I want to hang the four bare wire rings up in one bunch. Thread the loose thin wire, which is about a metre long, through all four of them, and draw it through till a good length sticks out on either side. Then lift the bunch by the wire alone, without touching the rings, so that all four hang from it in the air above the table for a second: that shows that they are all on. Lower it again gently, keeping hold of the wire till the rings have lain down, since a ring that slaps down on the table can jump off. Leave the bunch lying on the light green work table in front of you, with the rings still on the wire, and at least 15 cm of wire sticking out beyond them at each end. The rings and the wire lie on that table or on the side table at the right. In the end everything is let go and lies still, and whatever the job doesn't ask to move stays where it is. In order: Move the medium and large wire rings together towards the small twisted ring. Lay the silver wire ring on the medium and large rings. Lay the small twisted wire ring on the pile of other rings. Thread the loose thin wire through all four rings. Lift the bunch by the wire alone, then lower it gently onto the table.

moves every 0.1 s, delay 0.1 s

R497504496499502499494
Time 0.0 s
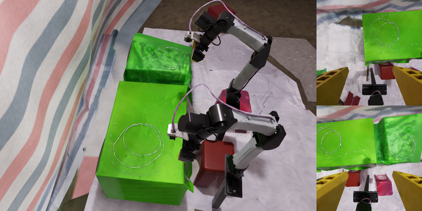C552 R545722506452588508516500599094 L521724371456589509515497599094

R495507491499503499494
R489516482498507497490
R485522475497511496493
R487518480497512497500
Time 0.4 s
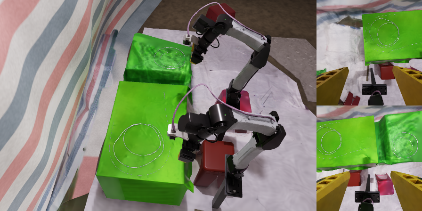C552 R542726500455589507517501599083 L521724371456589509515497599094

R485519482497515497494
R483521482497517497494
R481525475496517496500
R485519483497514497500
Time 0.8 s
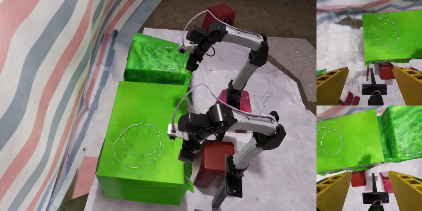C552 R537733492461592508527503596078 L521724371456589509515497599094

R485518484498516497493
R485519482498517497493
R482524474497517496500
R487520482498514496500
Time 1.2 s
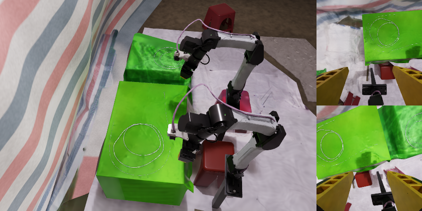C552 R532740484466593509538505592071 L521724371456589509515497599094

R487520483498515496494
R487520481498515497494
R484524474497516496500
R487518481498513497500
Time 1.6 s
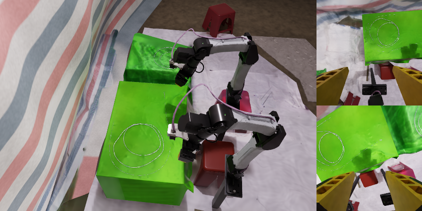C552 R528747476472596509549506587066 L521724371456589509515497599094

R485517481498514497494
R483515479498515498494
R480518473498515498500
R485514480499512498500
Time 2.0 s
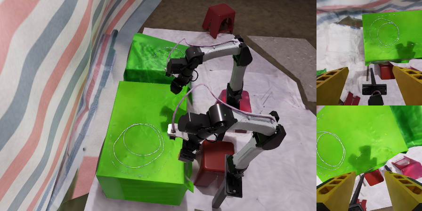C552 R523755469478597509559506581061 L521724371456589509515497599094

R486514480498513498493
R484513478498514498493
R481517472497515497500
R487515478498511497500
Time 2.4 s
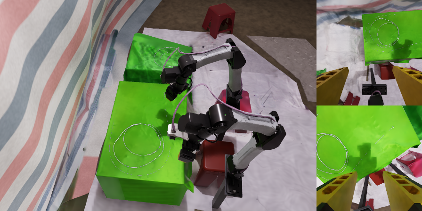C552 R518761462482598509568506574054 L521724371456589509515497599094

R489518478498512496494
R488517476497513496494
R484520469496514495500
R491517476497511494500
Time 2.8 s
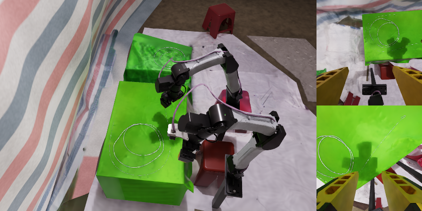C552 R512768454484599507575507566049 L521724371456589509515497599094

R493519477497512493500
R493519476498513493500
R489522471497514492500
R491528468497514491500
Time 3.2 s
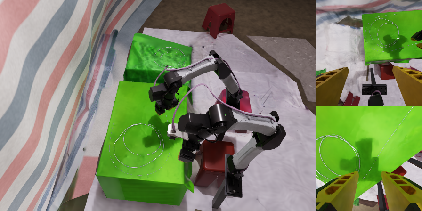C552 R505774446488599504582508556049 L521724371456589509515497599094

R495529471498513490500
R498525476498512490500
R502516483499509492500
R504513487500508492500
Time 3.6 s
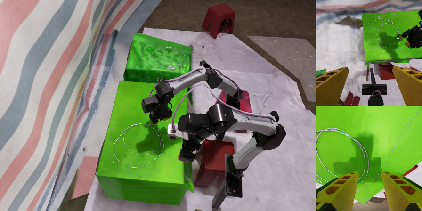C552 R500783436493600501588506547049 L521724371456589509515497599094

R505511490501507492500
R504512489501506493500
R508514492502505492500
R510513494502504492500
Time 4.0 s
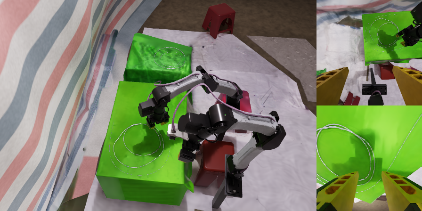C552 R497785433494600499591506542049 L521724371456589509515497599094

R510509495502503493500
R509508496502503493500
R509508496502502493500
R509510496502502493500
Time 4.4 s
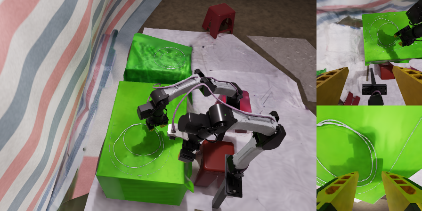C552 R496787431495600498592505539049 L521724371456589509515497599094

R511511497503502493500
R513509499503502493500
R513506500503501494500
R512504501503500494500
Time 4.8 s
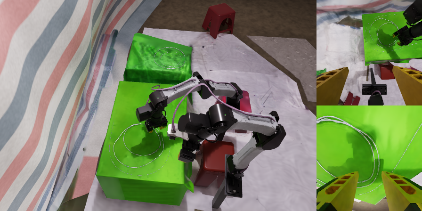C552 R496788429496600497593504538049 L521724371456589509515497599094

R512504502503500494500
R512504502503500494500
R512505502503500494500
R511505502503500495500
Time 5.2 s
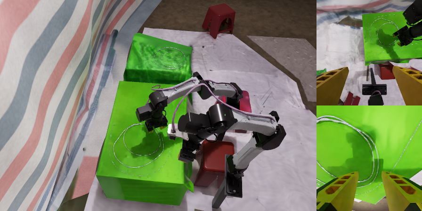C552 R497788429498600498593502538049 L521724371456589509515497599094

R507504501502500497500
R504501501
R502501502
R501501502
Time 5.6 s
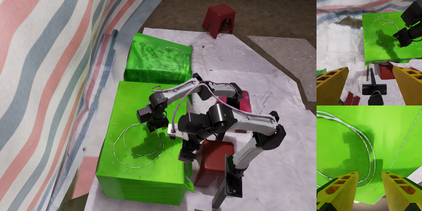C552 R499789429501600500593499538049 L521724371456589509515497599094

hold
hold
R498498500
R497497500
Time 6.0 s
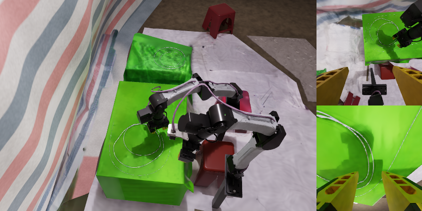C552 R499790430503600500593497538049 L521724371456589509515497599094

R497497500
R497497500
R497497500
R498497500
R498497500
R498497501
R499496500
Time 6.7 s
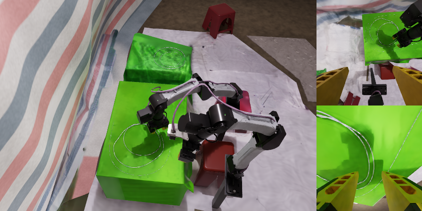C552 R499790430502600500593498538049 L521724371456589509515497599094

R499496500
R499496500
R499496500
R502502499
R504508498
R504514498
R499515496
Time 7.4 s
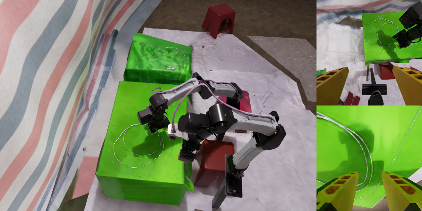C552 R501793431504600501593496537049 L521724371456589509515497599094

R496515494498500503500
R495513494498500503500
R496509494
R497506494
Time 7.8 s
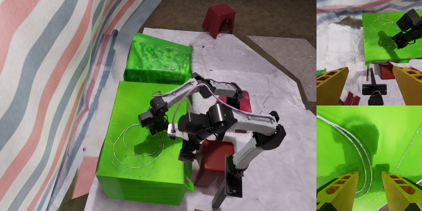C552 R501799430503600501593497537049 L521724371456589509515497599094

R498506495
R499506496
R500507496
R500509496
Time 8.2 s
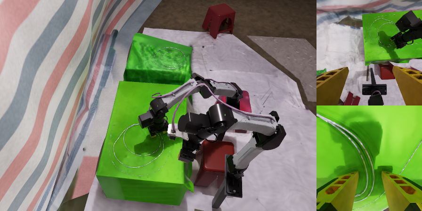C552 R500800430502600500593498537049 L521724371456589509515497599094

R500510497
R501509496
R501509497
R501509497
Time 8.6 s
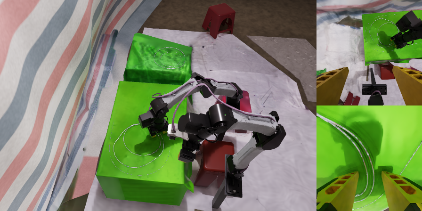C552 R500800430501600500593499537049 L521724371456589509515497599094

R501509497
R501509497
R501509497
R501509497
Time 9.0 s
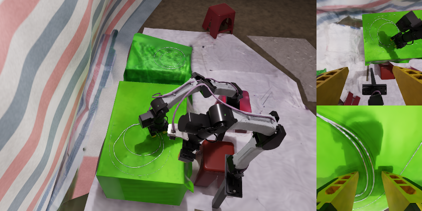C552 R500800430501600500593499537049 L521724371456589509515497599094

R501509497
R501509497500499499460
R501509497500499499460
R502509498500499498470
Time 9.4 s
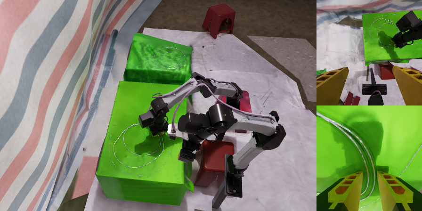C552 R499800429499600499593501537008 L521724371456589509515497599094

R503509499501499498492
R503508500
R504508500
R504508500
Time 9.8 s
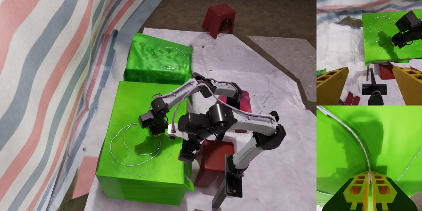C552 R499800429499600499593501537004 L521724371456589509515497599094

R503501500
R503493500
R503484500
R504476501
R505468502
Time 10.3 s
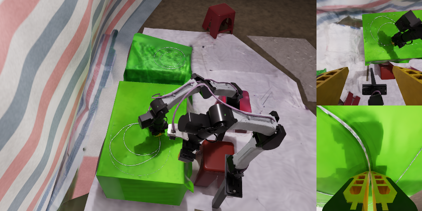C552 R499800429501600500593499537004 L521724371456589509515497599094

R504462502
R501467503
R502476503
R504485504
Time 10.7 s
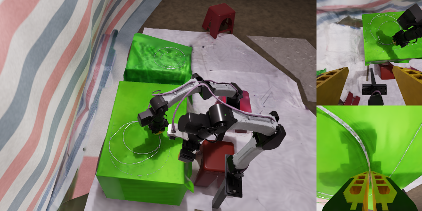C552 R499794428500600500593500538004 L521724371456589509515497599094

R503488504
R501487503
R500485502
R499485501
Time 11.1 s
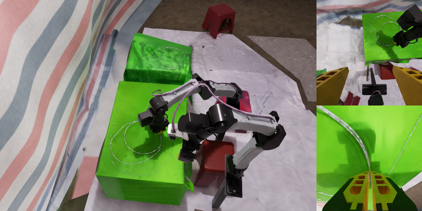C552 R501794429503600501593497538004 L521724371456589509515497599094

R498486501
R497487500
R498489501
R497489501
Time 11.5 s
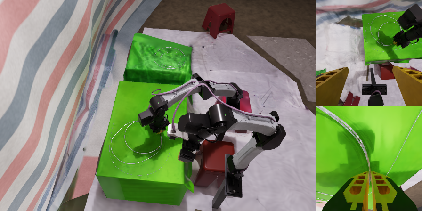C552 R501793429503600501593497538004 L521724371456589509515497599094

R498490500
R498491500
R498493500
R499497500
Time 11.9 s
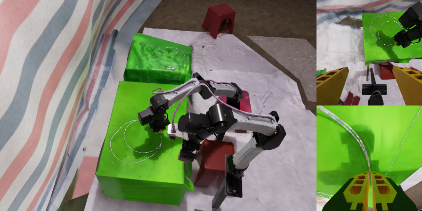C552 R500790429501600500593499538004 L521724371456589509515497599094

R500501500
R500503500
R500503500
R500503500
R500503500
R500503500
R500503500
R500503500
R500503500
R500503500
R502502505
R503501509
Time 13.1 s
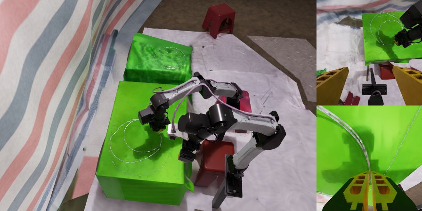C552 R500790429501600500592499538004 L521724371456589509515497599094

R508500521
R509494530
R508489538498501503497
R504487540497501506497
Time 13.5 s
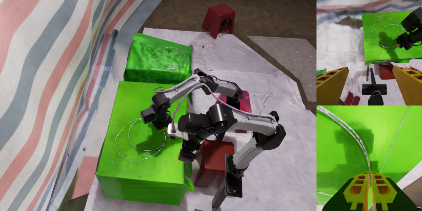C552 R507792438507600503592493538004 L521724371456589509515497599094

R503490537497500506497
R507496537497499505497
R508499537498498504497
R509500538498498504497
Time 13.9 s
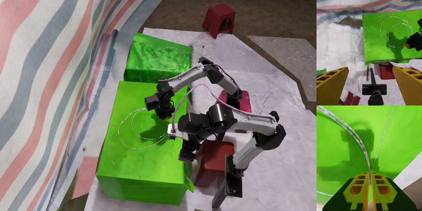C552 R511790451505600501593495536004 L521724371456589509515497599094

R504498527498498504497
R504498527498498504497
R506498530499498504497
R512500537499498502497
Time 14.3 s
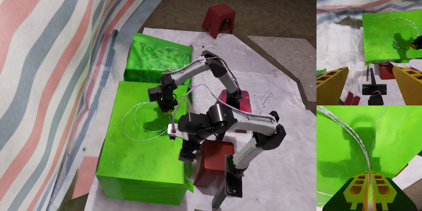C552 R514791461504600500593496537004 L521724371456589509515497599094

R508498530
R507498531499499503497
R509499532499498503497
R514501537499498502497
